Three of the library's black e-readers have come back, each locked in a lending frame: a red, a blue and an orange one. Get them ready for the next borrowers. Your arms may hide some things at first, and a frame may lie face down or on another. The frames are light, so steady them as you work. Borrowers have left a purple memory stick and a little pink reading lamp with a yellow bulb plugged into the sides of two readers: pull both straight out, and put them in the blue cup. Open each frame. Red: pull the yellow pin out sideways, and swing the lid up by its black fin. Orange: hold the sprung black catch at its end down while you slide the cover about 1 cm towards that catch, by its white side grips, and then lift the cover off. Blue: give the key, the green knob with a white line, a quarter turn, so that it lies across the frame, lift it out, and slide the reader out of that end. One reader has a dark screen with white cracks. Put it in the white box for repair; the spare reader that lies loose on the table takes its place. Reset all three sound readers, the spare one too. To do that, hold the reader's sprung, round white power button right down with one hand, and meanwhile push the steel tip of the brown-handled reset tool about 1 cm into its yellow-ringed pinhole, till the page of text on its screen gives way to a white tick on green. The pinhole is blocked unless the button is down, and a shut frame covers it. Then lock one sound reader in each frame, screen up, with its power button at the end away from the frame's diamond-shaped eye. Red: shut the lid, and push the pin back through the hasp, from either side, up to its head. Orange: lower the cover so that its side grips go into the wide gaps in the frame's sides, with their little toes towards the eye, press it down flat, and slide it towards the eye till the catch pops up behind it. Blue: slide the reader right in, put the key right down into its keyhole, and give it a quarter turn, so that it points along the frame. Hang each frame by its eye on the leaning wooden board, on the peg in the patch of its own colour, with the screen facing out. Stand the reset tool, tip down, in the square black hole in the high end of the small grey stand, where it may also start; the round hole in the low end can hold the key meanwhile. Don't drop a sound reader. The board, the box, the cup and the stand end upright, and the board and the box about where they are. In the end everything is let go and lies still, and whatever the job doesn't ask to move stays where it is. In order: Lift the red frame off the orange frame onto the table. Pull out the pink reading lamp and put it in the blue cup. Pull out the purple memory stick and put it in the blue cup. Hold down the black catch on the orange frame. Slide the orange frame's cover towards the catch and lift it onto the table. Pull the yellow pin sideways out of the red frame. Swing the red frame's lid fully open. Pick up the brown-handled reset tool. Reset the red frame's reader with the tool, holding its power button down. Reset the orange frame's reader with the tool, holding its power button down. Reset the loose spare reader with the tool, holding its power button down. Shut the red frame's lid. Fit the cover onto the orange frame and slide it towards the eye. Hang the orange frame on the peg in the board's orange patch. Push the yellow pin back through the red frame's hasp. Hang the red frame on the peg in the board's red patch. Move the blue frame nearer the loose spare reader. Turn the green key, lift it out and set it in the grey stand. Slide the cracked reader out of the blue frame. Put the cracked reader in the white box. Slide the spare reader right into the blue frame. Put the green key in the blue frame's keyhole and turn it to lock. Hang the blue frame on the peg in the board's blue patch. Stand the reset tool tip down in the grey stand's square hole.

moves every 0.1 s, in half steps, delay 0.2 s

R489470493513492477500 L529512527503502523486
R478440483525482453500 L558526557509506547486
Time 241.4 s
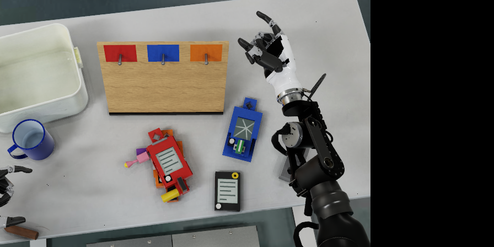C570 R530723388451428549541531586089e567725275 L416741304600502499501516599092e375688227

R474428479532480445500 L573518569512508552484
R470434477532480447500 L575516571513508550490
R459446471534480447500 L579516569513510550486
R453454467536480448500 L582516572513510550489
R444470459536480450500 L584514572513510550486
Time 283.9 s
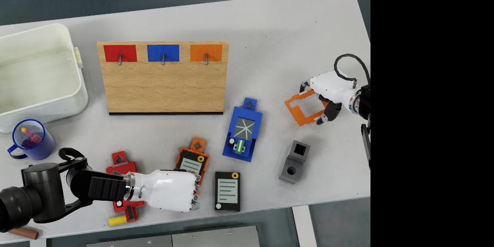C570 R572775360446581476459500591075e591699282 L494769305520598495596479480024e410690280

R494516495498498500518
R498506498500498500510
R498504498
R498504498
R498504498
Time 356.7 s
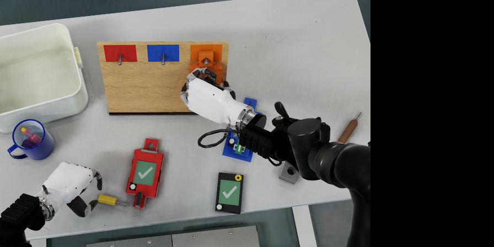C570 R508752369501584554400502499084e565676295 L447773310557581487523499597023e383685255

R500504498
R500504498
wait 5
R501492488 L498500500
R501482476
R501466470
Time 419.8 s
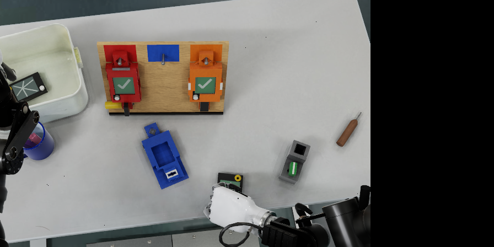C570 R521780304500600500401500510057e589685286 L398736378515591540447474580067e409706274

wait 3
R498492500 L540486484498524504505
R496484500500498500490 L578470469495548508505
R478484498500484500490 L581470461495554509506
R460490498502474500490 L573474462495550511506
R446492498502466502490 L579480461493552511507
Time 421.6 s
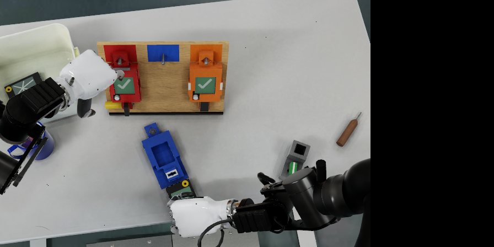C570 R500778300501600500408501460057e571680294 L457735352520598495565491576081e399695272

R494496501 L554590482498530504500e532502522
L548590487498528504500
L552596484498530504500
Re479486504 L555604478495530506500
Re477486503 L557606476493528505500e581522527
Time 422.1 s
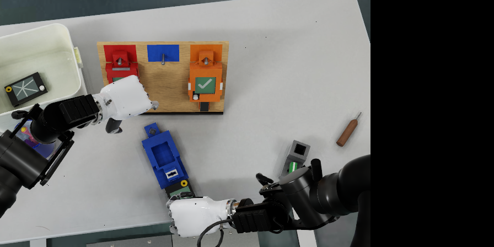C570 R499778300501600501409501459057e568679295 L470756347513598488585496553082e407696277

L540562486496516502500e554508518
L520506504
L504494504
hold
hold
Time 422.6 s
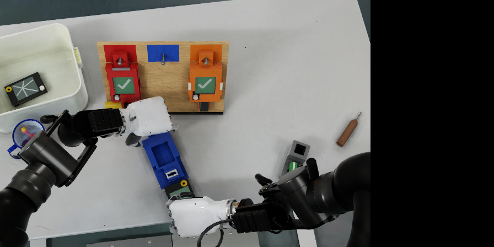C570 R499777300500600501409501459057e566677295 L478772344508598483592499539082e419701281

hold
hold
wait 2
L500512500
L500522498
L503528494
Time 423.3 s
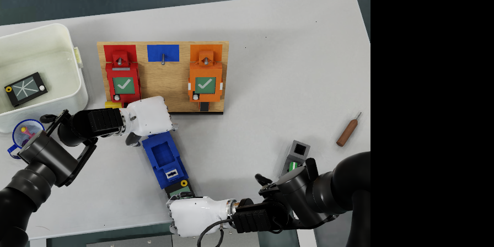C570 R499777300500600501409501459057e565677295 L478772344508598484592499539082e420701281

L502524496
L502518496e509494505
L502516496e507490507
L501502506
L502506502
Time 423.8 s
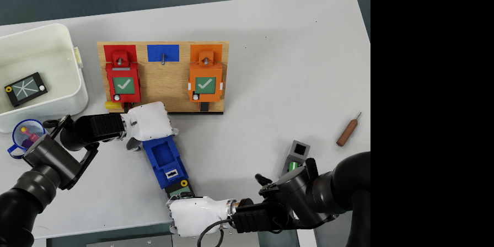C570 R499778300500600501409501459057e565677295 L478778343508598483592500539082e422702281

L502510498
L502514496
L502510498500500500467
L500506498500500500467
L500504498500500500486
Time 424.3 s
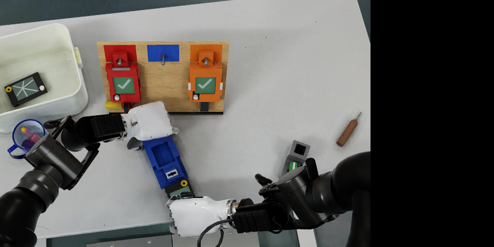C570 R499778300500600501409501459057e565677295 L478779343508598484592499539076e423702281

L500504498500500500486
L500504498500500500486
L500504498
L498504498
L498504498
L500504498
L500504498
L498504498
L498504498
L500504498
R500506500 L500504498
R502512502498498500490 L498504498
R502510498 L498504498
R500506504 L498504498
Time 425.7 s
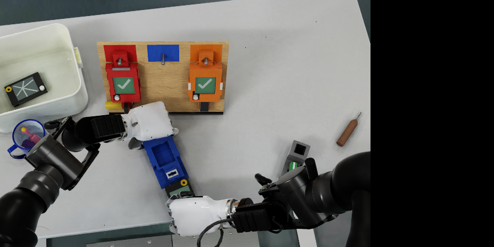C570 R499778300500600501409501459057e565677296 L479779344508598484592499539069e423702281

R495502508 L498504498
R495500509 L498504498
R493500509 L498504498
R493500511 L498504498
R495500509 L498504498
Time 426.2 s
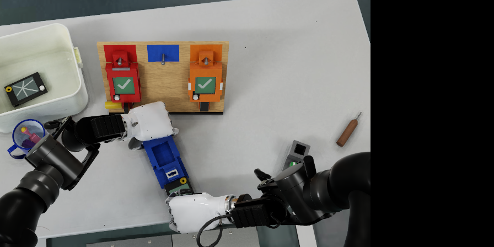C570 R498779302501600500409501459057e564678296 L479779344508598484592499539069e423702281

R495500509 L498504498
R493500511 L498504498
R493500509 L498504498
R493498509 L498504498
R493498509 L498504498
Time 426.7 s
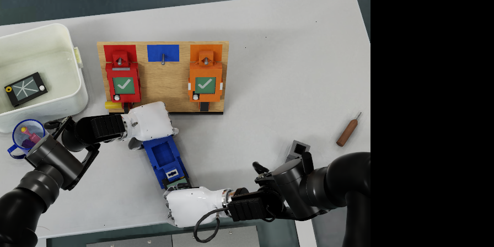C570 R497779305501600500409501459057e563679296 L479779344508598484592499539069e423702281

R495500509 L498504498
R493500509 L498504498
R493498511 L498504498
R493498507 L498504498
R493500509 L498504498
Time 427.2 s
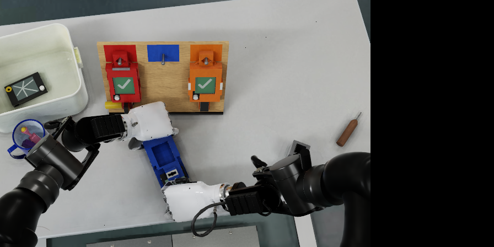C570 R496779308501600500409501459057e562679296 L479779344508598484592499539069e423702281

R493500511 L498504498
R493500509e510512499 L498504498
R493500509e512512499 L498504498
R496500514 L498504498
R497500512 L498504498
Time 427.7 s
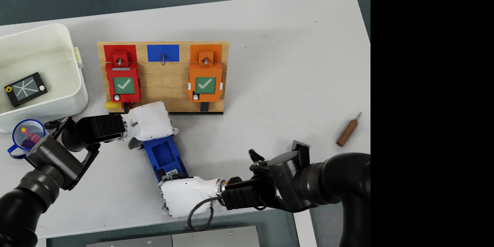C570 R494779310501600500409501458057e562680296 L479779344508598484592499539069e423702281

R495500509 L498504498
R493500509 L498504498
R493500509 L498504498
R493500509e508512499 L498504498
R493500509e510514499 L498504498
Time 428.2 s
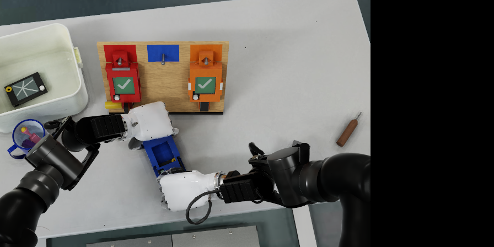C570 R493779314501600500409501459057e562681296 L479779344508598484592499539069e423702281

R497500512 L498504498
R495500511 L498504498
R493500511 L498504498
R493500509 L498504498
R495500509 L500504498
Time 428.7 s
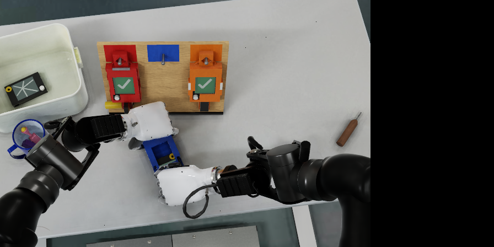C570 R492779317501600500409501459057e562683296 L479779344508598484592499539069e423703281

R493500509e506514499 L500504498
R493500509e508516497 L498504498
R495500509 L498504498
R495500511 L498504498
R495500509 L498504498
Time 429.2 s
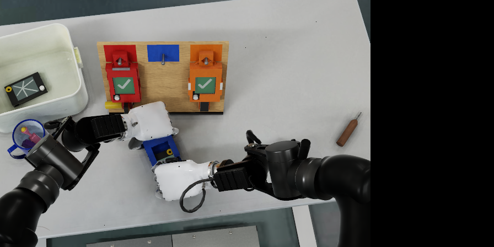C570 R491779319501600500409501459057e562685296 L479779344508598484592499539069e423703281

R493500509 L498504498
R493500509 L498504498
R493500509 L498504498
R493500509e506516497 L498504498
R493500509e506518497 L498504498
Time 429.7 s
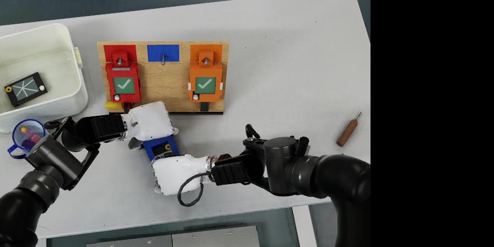C570 R490779323501600500409501459057e561687296 L479779344508598484592499539069e423703281

R495500509 L498504496
R495500509 L500504496
R493500511 L500504496
R493500509 L498504498
R493500509 L498504498
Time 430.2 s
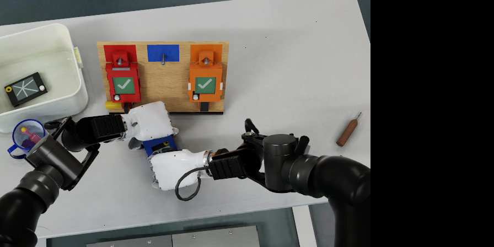C570 R488779325501600500409501459057e560689295 L479779344508598484592498539069e423703281

R493500509 L500504496
R493500509e502516496 L500504496
R496500504e506514497 L498504498
L498504496
L500504496
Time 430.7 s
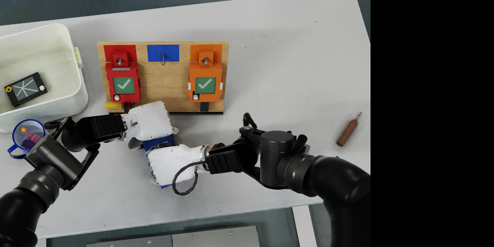C570 R487779328501600500409501458057e559691295 L478779344508598485592498540069e423703281

L500504496
L500504496
L500504496
L500502496
L500502496
R500500500500500500526 L500504496
R500500500500500500526 L500504496
R500500500500500500515 L500504496
L500504496
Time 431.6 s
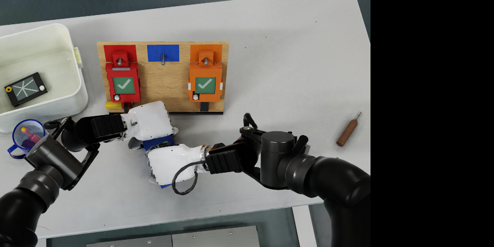C570 R487779328500600500409500459067e560692295 L478779344508598485592498540069e423703281

L500502496
L500502496
L500504496
L500504496
L500502496
L500502496
L500504496
L500504496
L500502496
L500502496
L500504496
R503486494 L500504496
R506472487 L500502496
R510458485 L500502496
R514450483 L500504496
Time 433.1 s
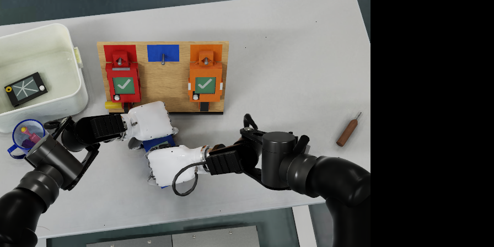C570 R487777326500600499409500458075e561690295 L478779344508598484592499540069e423703281

R539464492500508498496 L500502496
R562478501498516496500 L500502496
R564490505499516494500 L500504498
R562490507498516496492 L500502498
R568492506496518496492
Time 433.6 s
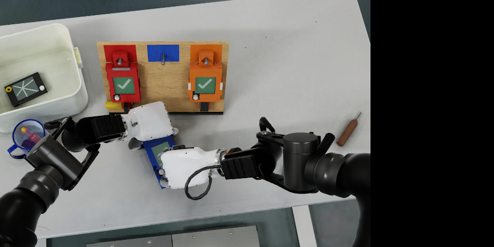C570 R496769323503600498407502464075e571681294 L478779344508598484592499539069e423702281

R574494506496520496500
R546494505498512498500 Le504490504
R548494505498514496492 L509502489498494502490e492486503
R562494503496516496492 L520502482500488502490
R574494504496520496500 L527502475498488500490
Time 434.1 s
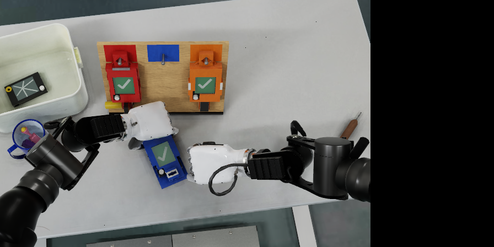C570 R513768324506600495402505479063e582677290 L479779344508598484591499542069e423701282

R548494505498514496500 L514502481498492500490
R546494505498512496492 L516502482498492500490
R560494505496516496492 L522502480498486500490
R574494504497520494500 L527502475498486498490
R548494503498512496500 L518502480498492498490
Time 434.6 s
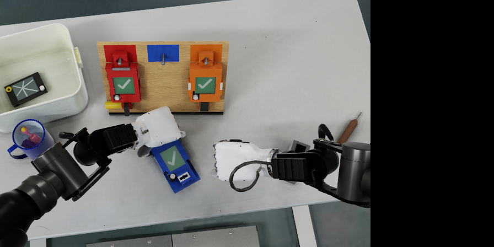C570 R526767324509599491401508490054e589673286 L484779340509599485586499551069e420701281

R546494505498512498492 L518502482498492500490
R560494505496516496492 L522502480498486500490
R574494504496520496500 L529500473498486500490
R548496503498512498500 L520502480498494500490
R548496503498512496492 L511502489498500498522
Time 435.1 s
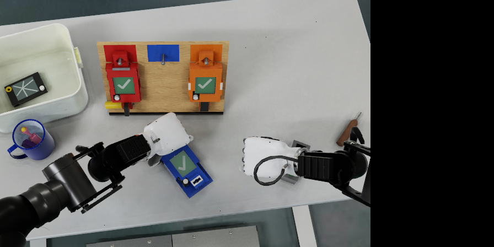C570 R542766325512598487401512504044e596670280 L489779336511599487580499561069e419702280

R556494504498516496492 L504500496500500498522
R558494505498516496500 L502500496500500500513
R548496503498512496500 L502498500500500500505
R528496503498508498500
R510498503
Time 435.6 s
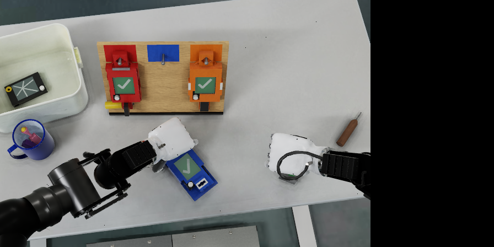C570 R555765325513598483402516515036e601668274 L491780334511598486579500562082e419703280

hold
L502488502
L500478500
L502476498491500493500
L500480498483498486500
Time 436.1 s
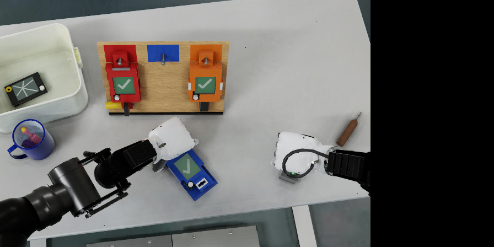C570 R557765325513597482403517518036e602668273 L491778334511598486579500561083e419703280

L496490504489498491500
L498494502487498490500
L504492496481500486500
L502492498483500486500
L502492498481498486500
